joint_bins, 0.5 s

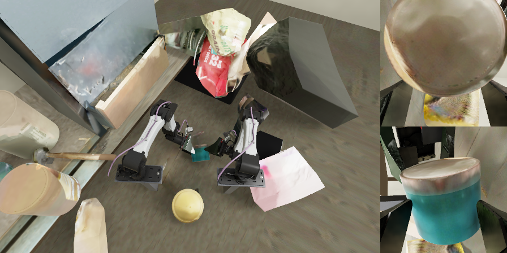R joints -12 190 55 81 -71 22, 221 -108 138, 38 89 -26, 14 -33 -93, 82. L joints -17 186 91 -3 79 19, 209 -8 123, -32 -93 -19, -24 -12 96, 84. Camera -189 -18 1234, 46 3 -89, 4 -100 -1

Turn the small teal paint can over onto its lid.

131 131 131 121 134 194 236 133 135 134 115 127 68 242
